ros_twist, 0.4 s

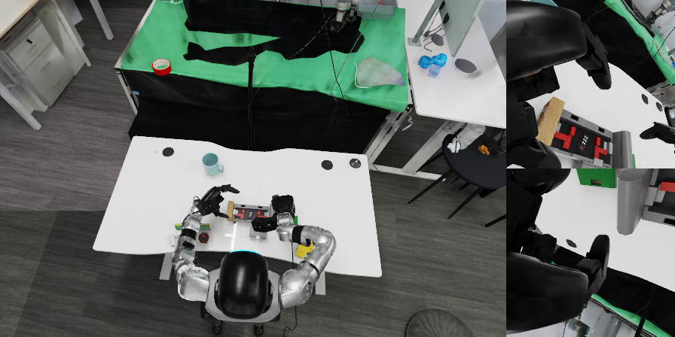R 340 -122 109, 8 -14 -99, 93 37 2, 72, tips -13 42 133, -14 127 131, -48 45 63. L 349 72 150, -14 -84 -52, -92 31 -26, 90, tips 0 -32 132, -3 -138 131, -40 -46 63. Camera -133 -16 1255, 51 1 -86, 5 -100 2

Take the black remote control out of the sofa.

right_twist: {linear: {x: 0.003, y: 0.085, z: 0.011}, angular: {x: -0.10, y: -0.07, z: 0.66}}
right_gripper: {position: 0.036}
right_thumb: {thumb_x: 0.005, thumb_y: 0.035, thumb_z: 0.000}
right_index: {index_x: 0.008, index_y: -0.031, index_z: 0.000}
right_middle: {middle_x: 0.000, middle_y: 0.000, middle_z: 0.000}
left_twist: {linear: {x: 0.001, y: -0.001, z: 0.001}, angular: {x: 0.00, y: 0.00, z: 0.00}}
left_gripper: {position: 0.095}
left_thumb: {thumb_x: 0.000, thumb_y: 0.000, thumb_z: 0.000}
left_index: {index_x: 0.000, index_y: 0.000, index_z: 0.000}
left_middle: {middle_x: 0.000, middle_y: 0.000, middle_z: 0.000}
